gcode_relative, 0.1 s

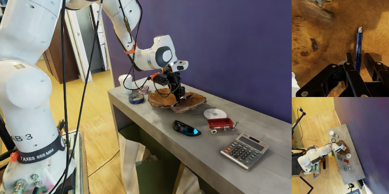R 610 223 40, 22 -12 -97, -5 99 -14, 28. Camera 193 -520 501, 26 85 -45, 94 -34 -9

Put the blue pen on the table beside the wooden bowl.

G91 G1 X0.0 Y0.0 Z0.0 A-0.2 B0.0 C0.0 S27.9
